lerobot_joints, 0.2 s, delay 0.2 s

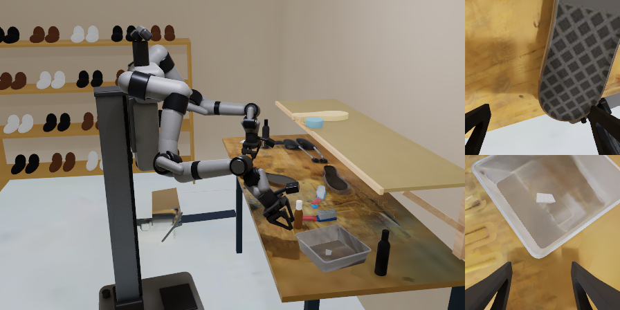R joints 15 25 47 -107 18 60 -16, 414 -585 96, 59 -35 -73, -50 -87 1, 55. L joints -30 5 -33 -74 45 89 19, 509 55 77, 1 0 -100, -53 -85 0, 89. Torso joints 683. Base. Camera -156 -1778 812, 28 90 -34, 95 -30 0
{"right_j1.pos": 15.2, "right_j2.pos": 25.3, "right_j3.pos": 47.2, "right_j4.pos": -107.2, "right_j5.pos": 18.3, "right_j6.pos": 60.1, "right_j7.pos": -15.6, "right_grip.pos": 61, "left_j1.pos": -30.1, "left_j2.pos": 5.0, "left_j3.pos": -33.0, "left_j4.pos": -73.9, "left_j5.pos": 45.3, "left_j6.pos": 89.2, "left_j7.pos": 19.4, "left_grip.pos": 99, "t1.pos": 683.5, "forward.pos": 0.0, "left.pos": 0.0, "turn_left.pos": 0.0}

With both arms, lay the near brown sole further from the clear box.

{"right_j1.pos": 15.2, "right_j2.pos": 25.3, "right_j3.pos": 47.2, "right_j4.pos": -107.2, "right_j5.pos": 18.2, "right_j6.pos": 60.1, "right_j7.pos": -15.6, "right_grip.pos": 62, "left_j1.pos": -30.1, "left_j2.pos": 5.0, "left_j3.pos": -33.0, "left_j4.pos": -73.9, "left_j5.pos": 45.3, "left_j6.pos": 89.2, "left_j7.pos": 19.4, "left_grip.pos": 99, "t1.pos": 683.5, "forward.pos": -2.9, "left.pos": 19.2, "turn_left.pos": -0.2}
